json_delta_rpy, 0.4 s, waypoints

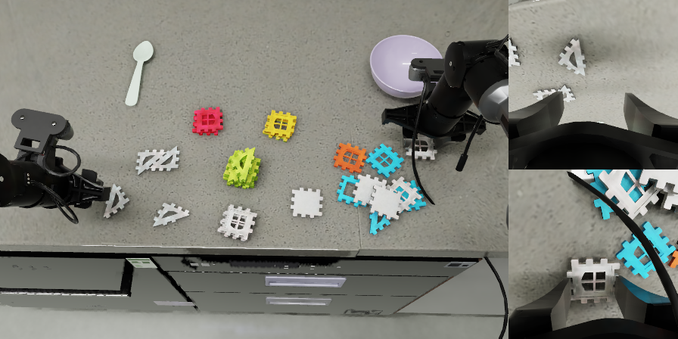R 405 -274 28, 5 7 -100, 7 99 8, 47. L 288 299 90, 43 -13 -89, 19 98 -5, 62. Camera 4 -5 715, 45 4 -89, 2 -100 -3

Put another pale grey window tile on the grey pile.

{"right": {"position": {"x": -0.2, "y": 0.0, "z": 13.1}, "rotation": {"roll": 0.0, "pitch": -0.3, "yaw": 0.0}, "grip": 0.02}, "left": {"position": {"x": -0.1, "y": 0.0, "z": 0.0}, "rotation": {"roll": -0.1, "pitch": 0.0, "yaw": 0.1}, "grip": 0.73}}
